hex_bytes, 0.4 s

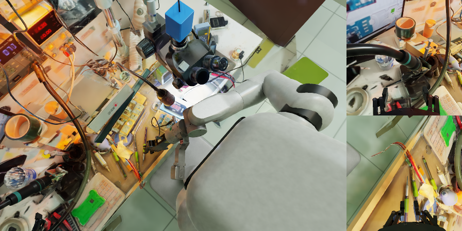R -91 777 70, -62 73 -29, -77 -64 1, 18. L -416 614 -153, -37 60 71, 88 -2 48, 70. Camera 824, 0 96 26, 100 0 0

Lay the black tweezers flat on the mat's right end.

8607DF7B2834868913BFB800800800800800800000
